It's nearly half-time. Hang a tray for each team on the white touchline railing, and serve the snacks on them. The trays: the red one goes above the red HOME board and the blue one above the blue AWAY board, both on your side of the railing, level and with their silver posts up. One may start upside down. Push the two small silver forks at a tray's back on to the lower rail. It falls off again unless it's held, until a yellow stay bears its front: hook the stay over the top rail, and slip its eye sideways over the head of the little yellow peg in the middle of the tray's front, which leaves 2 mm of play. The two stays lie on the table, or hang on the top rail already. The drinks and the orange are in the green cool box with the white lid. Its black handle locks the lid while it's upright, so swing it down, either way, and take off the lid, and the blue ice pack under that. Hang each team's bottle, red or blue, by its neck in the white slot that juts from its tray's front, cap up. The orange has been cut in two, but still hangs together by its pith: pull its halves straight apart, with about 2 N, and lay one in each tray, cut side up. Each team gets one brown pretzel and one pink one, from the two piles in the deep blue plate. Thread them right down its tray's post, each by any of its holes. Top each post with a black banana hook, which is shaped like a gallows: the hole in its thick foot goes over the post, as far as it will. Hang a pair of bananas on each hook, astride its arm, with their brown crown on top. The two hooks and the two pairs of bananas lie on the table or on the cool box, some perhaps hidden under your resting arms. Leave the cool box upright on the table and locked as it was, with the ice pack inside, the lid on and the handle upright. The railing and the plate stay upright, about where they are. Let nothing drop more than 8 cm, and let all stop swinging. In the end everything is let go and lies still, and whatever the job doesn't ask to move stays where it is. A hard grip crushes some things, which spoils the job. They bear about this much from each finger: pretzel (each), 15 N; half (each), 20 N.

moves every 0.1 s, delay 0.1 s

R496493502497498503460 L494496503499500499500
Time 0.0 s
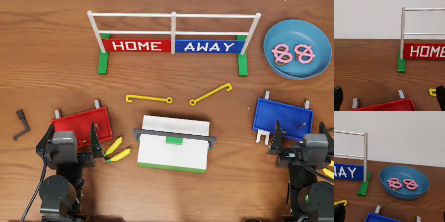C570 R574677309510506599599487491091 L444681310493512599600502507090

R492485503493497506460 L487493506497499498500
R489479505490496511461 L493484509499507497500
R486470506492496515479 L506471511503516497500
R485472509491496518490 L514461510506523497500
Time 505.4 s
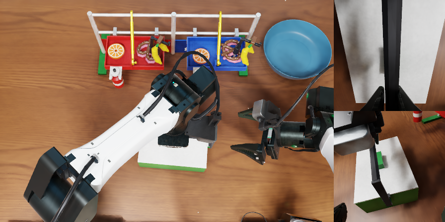C570 R540687305413545520530516594088 L505693306500600501491501400011

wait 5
R506499500502505500500 L501500499500501500525
R512498500504510499500 L501500499500501500525
R517497503504515498500 L499500501501501501514
R519497507503518499500 L497500504
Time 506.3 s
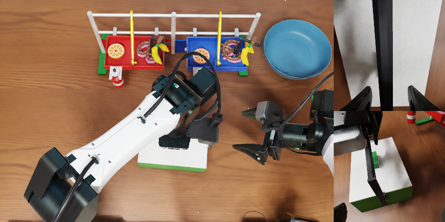C570 R543685306416544530537508592088 L506693304501600499490499400035

R521499509501520500500 L500489508504500500500
R522500507499522501500 L504479512505500498500
R522498506498522502500 L496472512505497498500
R522497506498522504500 L488467513504494498500
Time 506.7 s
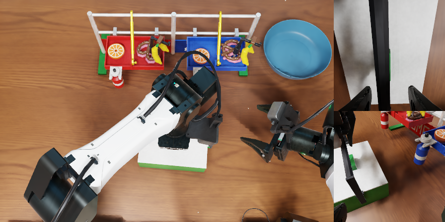C570 R549683309423542549553499585088 L506691304501600499490499400036

R523496507499522505500 L483473514504489495500
R523496506500522506500 L485478521506485490500
R523494504500522507500 L487483521506483487500
R523493503501521509500 L487489519505482487500
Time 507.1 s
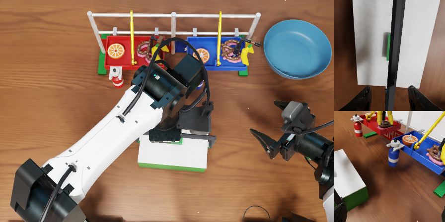C570 R556679312435535567570493571088 L501683307507600503501503400036

R523492502502521510500 L486495517504482487500
R523492501502520511500 L485496516504481486500
R523491499503520511500 L484495515504481486500
R523489498504519512500 L484493515504482485500
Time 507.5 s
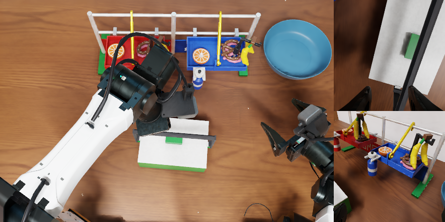C570 R562673313448523582583490556088 L496681313521597512520508402036

R522488497506518513500 L484493515504482485500
R522488496506518514500 L483494515504482485500
R517491498503513513500 L482494514504483485500
R513494501500510512500 L481494513504483485500
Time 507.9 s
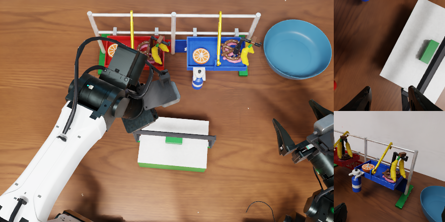C570 R567666311459507591591489541088 L490678318534591524540509409036

R510499503498507509500 L480494512505483485500
R508502503498505506500 L480493511506484485500
R507504503498504504500 L478493510506484484500
R507505502498504503500 L477493509506484484500
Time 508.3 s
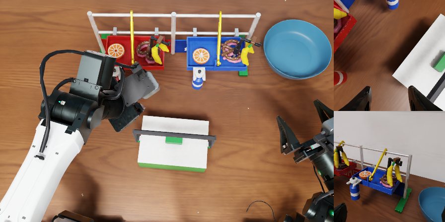C570 R569664311462504593592495538088 L482675323543580541559509420036

R507506502498504503500 L477493508506485484500
R507506502498504502500 L477493506507485484500
R505504502499503502500 L475493505507486484500
R504503502 L474493503508486484500
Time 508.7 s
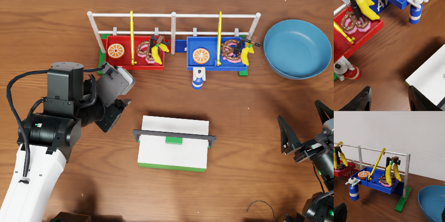C570 R569664312464504593593497536088 L475672325547569555571507430036

R502502501 L474493502509487484500
R501501501 L474494499509487484500
L474493497510488484500
L474492496511488484500
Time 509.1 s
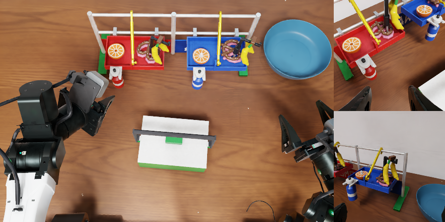C570 R570665312465504594594498535088 L465669325547552571582504443036

L474491493513490484500
L474492490513490485500
L477494487513492486500
L481496486512494488500
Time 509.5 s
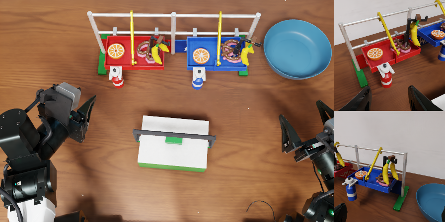C570 R570665312466504594594499535088 L455665323542529586589502455036

L485498487509496489500
L489502489506497491500
L491503491504498493500
L492503492504498495500
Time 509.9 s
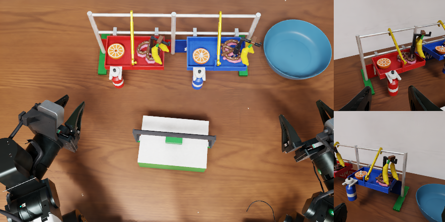C570 R570665312466504594594498535088 L450663318540513591592501460036

L491502494503498497500
L492502494503498497500
L491502495504497497500
L491502495504497497500
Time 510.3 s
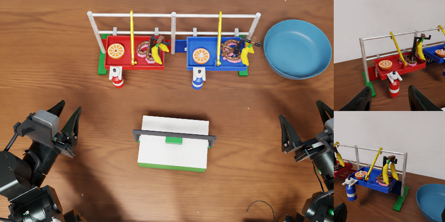C570 R570665312466504594594498535088 L448663315539507592592501461036

L492503497501497497500
L494502499500498497500
L495501500
L495501501
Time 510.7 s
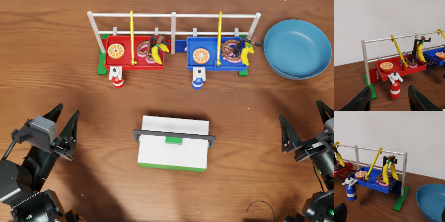C570 R570665312466504594594498535088 L448663314538503592592501462036

L495501502
L494500502
L495501502
L496502502
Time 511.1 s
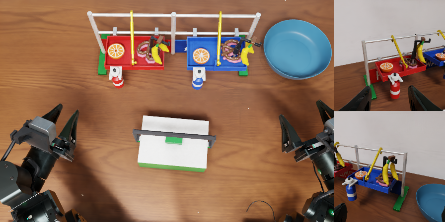C570 R570665312466504594594498535088 L447663314538502593593500462036

L497502502
L497502502
L498501501
hold
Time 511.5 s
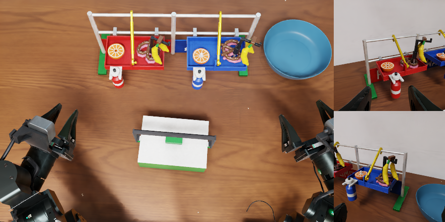C570 R570665312466504594594498535088 L447663314537503593593500463036

hold
hold
hold
hold
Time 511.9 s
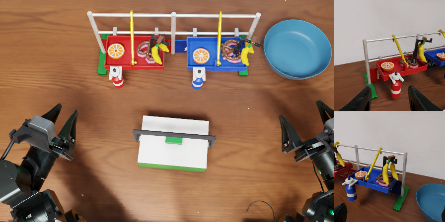C570 R570665312466504594594498535088 L447663314537503593593500463036

hold
hold
hold
hold
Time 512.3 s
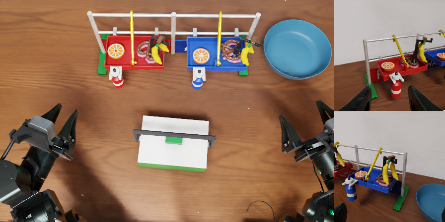C570 R570665312466504594594498535088 L447663314537503593593500463036

hold
hold
hold
hold
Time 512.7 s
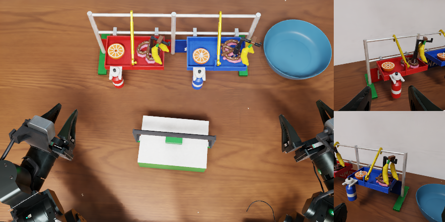C570 R570665312466504594594498535088 L447663314537503593593500463036

done
